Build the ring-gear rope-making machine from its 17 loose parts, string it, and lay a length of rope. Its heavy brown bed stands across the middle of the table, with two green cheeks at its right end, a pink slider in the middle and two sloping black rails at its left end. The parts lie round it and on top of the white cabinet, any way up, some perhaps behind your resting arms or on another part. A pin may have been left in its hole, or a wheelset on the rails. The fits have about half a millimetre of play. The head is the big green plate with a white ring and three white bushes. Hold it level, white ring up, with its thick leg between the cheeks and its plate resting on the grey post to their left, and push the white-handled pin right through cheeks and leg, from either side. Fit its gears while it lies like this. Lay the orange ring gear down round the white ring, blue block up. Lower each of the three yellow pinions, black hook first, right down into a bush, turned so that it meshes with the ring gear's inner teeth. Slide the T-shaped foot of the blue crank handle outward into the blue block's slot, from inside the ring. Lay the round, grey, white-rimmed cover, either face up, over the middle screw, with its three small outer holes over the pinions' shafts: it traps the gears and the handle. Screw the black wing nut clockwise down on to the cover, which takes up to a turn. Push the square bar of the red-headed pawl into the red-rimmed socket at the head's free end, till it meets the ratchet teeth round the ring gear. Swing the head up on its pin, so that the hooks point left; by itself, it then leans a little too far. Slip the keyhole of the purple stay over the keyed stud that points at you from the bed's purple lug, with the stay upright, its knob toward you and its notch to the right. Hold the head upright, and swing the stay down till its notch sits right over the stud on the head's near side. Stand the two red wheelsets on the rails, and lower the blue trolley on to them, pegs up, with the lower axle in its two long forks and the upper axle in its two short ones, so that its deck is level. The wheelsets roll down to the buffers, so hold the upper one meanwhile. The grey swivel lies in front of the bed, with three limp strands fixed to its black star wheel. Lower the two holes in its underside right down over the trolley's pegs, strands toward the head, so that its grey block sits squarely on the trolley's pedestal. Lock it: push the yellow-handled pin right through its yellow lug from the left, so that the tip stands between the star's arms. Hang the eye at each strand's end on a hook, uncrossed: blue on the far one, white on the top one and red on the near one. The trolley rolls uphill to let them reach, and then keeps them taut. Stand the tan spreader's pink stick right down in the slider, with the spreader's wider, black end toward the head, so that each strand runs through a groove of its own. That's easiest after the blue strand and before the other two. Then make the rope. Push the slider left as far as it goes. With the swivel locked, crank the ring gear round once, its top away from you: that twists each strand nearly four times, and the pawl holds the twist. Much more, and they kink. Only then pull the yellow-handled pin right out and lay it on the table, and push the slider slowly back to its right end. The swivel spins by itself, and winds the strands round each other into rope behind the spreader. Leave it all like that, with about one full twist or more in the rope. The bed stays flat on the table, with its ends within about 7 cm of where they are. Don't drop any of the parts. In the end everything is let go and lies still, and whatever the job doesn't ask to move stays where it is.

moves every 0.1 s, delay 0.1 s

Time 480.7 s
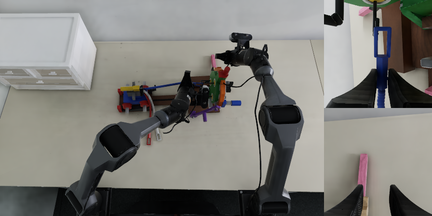C569 R559729397480582554598522503027 L518726365523561576497579438011

L486498505501497501490
L487499505500497501490
L488501505500497501490
L492501504
L496500502
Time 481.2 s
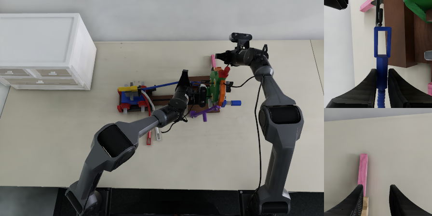C569 R559729397480582554598522503027 L516726366522561576497579438011

L498500501
hold
hold
L502498500501500502490
L505496500501500504490
L509496500501500503490
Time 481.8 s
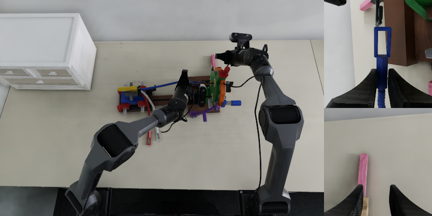C569 R559729397480582554598522503027 L515725366522561577496579439011

L512499499
L514502498
L516504497
L516503497
L517503497
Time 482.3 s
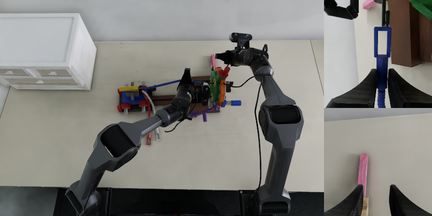C569 R559729397480582554598522503027 L517724367518561578496579439011

L518503497
L520502496500503499490
L518502495500504499490
L518502495500504498490
L518502495500505498490
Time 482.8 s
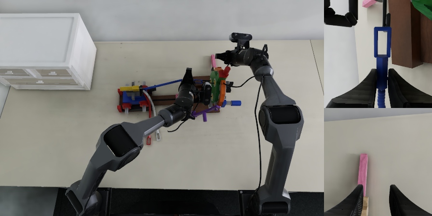C569 R559729397480582554598522503027 L517724368515561578495579439011

L518502495500505497490
L518503496500505497490
L518503495500505497490
L517502495500505498490
L517502495500505498490
L517502496500505498490
L517502496500505498490
L517502495500505498490
L517502495500505497490
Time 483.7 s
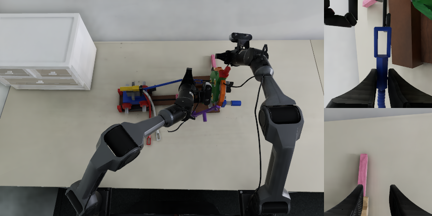C569 R559729397480582554598522503027 L517724368514561578495579439011

L517502495500505497490
R500486502504499500472 L512503496500505497490
R500471505507498499472 L507503497500505497490
R501458508510497499486 L502504497500506497490
R501462507509498499500 L502503497499505497490
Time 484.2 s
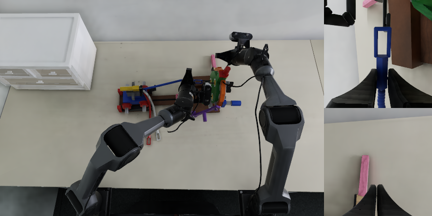C569 R559726397479581556597522504000 L517725368516560578495580440011

R502458507510497499500 L498502499499504497490
R502456506510497498500 L493499501500502497490
R502450506511497498500 L488498503
R501460504509497498500 L489497504
R501459502509497498500 L488493510499497496490
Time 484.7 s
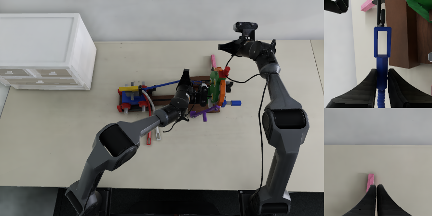C569 R559711401479573565597520509000 L516726367521560577496579439011

R501457500509497498500 L488489514499494492490
R501451500510497498500 L486486519498491490490
R501460500508497498500 L488488516499492492490
R501460499509497498500 L486487517499491492490
R501458497509497498500 L484487518498490491490
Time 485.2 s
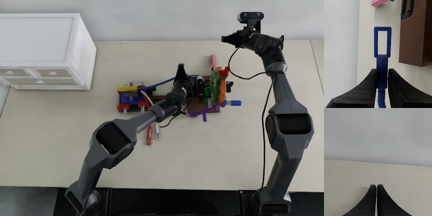C569 R560697402478566571597517514000 L513723372522559578507578438011

R501451496510497497500 L482485521498489490490
R501460497508498498500 L485489516498491492490
R501459495509498498500 L482490516498491493490
R501458493509497497500 L481489516498491492490
R501452492511497496500 L479487518498489490490
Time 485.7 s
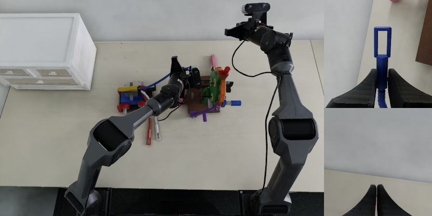C569 R560683401477559577597514519000 L510718377520559578522575438011

R501462494508497497500 L483490514499491493490
R498461491509497496500 L481489515499491492490
R496460488509496495500 L479487515498490491490
R494454484510495494500 L477486517498488489490
R494465487507496495500 L481488513498491492490
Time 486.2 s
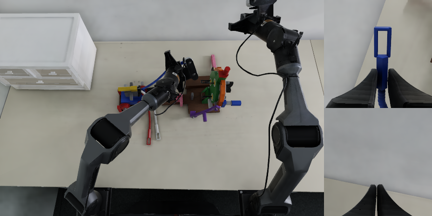C569 R560668399476551583597507523000 L506715382519558579537570439011

R486470482506494493500 L479488514498490492490
R478474476505493490500 L476487515498489491490
R474475473505491488500 L475485515498488490490
R470489470503490486500 L478490512498491493490
R469504470500490485500 L483494507499494496490
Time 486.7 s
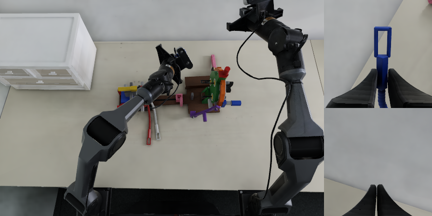C569 R554656392474547585595497531000 L501710387517558580552563443011

R470513472497491485500 L488497503499496499490
R472520474496491485500 L490498502499497500490
R474524473496491486500 L491499502499497500490
R474527473495491486500 L491498502
R475529473495491486500 L493498502
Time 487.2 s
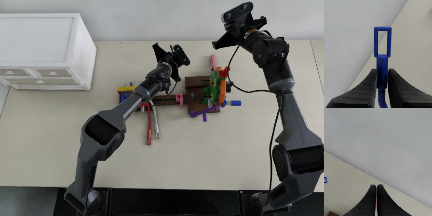C569 R542663382472555579588483543000 L499710388517558580555562444011

R477529473495491486500 L494498501
R479531473495492486500 L496499501
R486520480497494490500 L498500501
R488521480497494490500
R487524477496493489500
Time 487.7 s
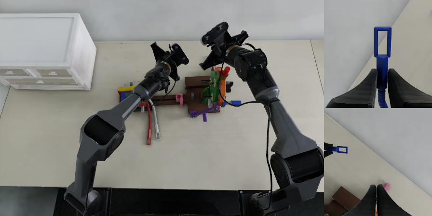C569 R534675373474566571579472555000 L497709389515558580556562445011

R486530473495492487500
R488521480497494491500
R490521479497494491500
R490524476497493489500
R490528473496492487500
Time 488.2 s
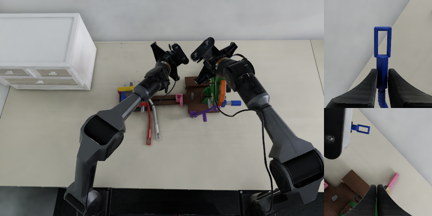C569 R529685365477573564570466563000 L497709389515558580556562445011

R489531470496491486500
R490531468496490486500
R492529470497491487500
R493528469497490486500
R494528469498489486500
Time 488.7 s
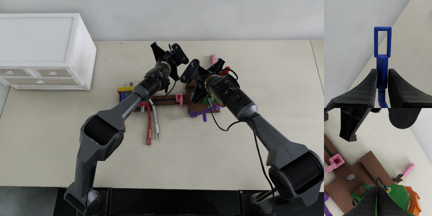C569 R525698353483581557555460573000 L497709389515558580556562445011

R495525471498490487500
R495526470499489487500
R495526470499488486500
R496522473500489488500
R494522473500488488500
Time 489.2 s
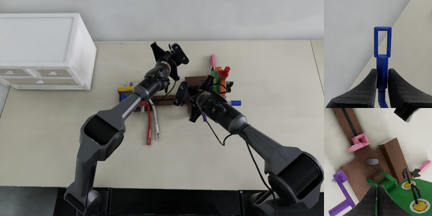C569 R522709341490585551536455582000 L497709389515558580556562445011

R494524471501487487500
R494520476501489489500
R491521476501488489500
R487524475502486489500
R489524478501487490500
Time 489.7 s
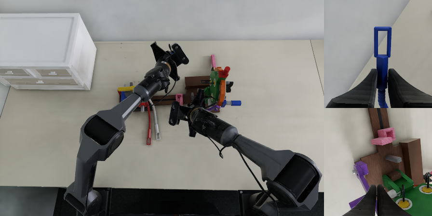C569 R519717332496586550516451586000 L497709389515558580556562445011

R481524483502489492500
R471523486502490495500
R465523488503490497500
R459518495502493502500
R455512503502497506500
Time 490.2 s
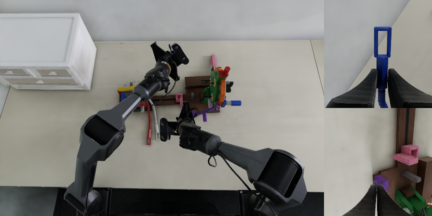C569 R510727325497586551500449586000 L497709389515558580556562445011

R453508507502500509500
R467505504502500506500
R467506504501500507500
R464508505501501508500
R459508506501501509500
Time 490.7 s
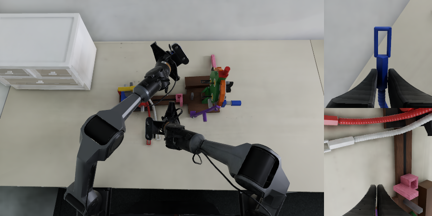C569 R496731328489585552506448585000 L497709389515558580556562445011

R467507504501500507500
R472506502500500506500
R475506502500500505500
R476506501500500505500
R478505499500500505500
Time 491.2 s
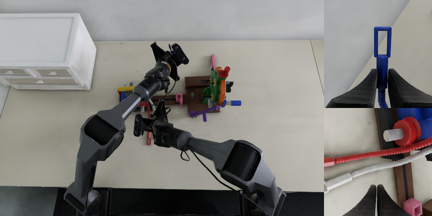C569 R484734331483583553514449585000 L497709389515558580556562445011

R481504498500499504500
R484504498500499504500
R486503498500499503500
R487503498
R487503498500499503500
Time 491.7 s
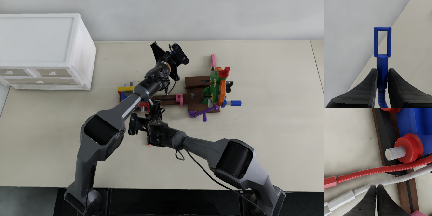C569 R479735331480583553517450585000 L497709389515558580556562445011

R487503498500499503500
R490503497
R493501497
R495500496
R495500497
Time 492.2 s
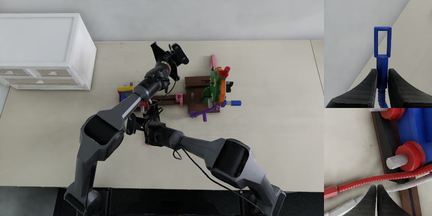C569 R476736332479582553519451585000 L497709389515558580556562445011

R495500497
R495500497
R496501497
R498500498
R499500500
hold
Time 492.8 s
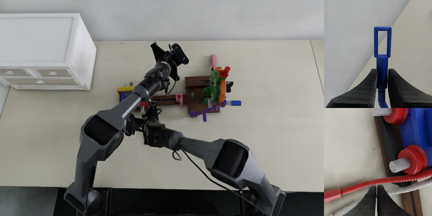C569 R475736331477582552519451585000 L497709389515558580556562445011

hold
R496508504
R491516508
R490521510
R491521511
R494518511
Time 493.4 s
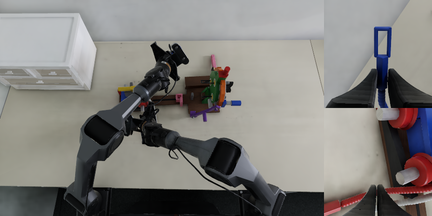C569 R472742332477582552517450585000 L497709389515558580556562445011

R497516513
R501514514
R504513515
R509508514
R513504513
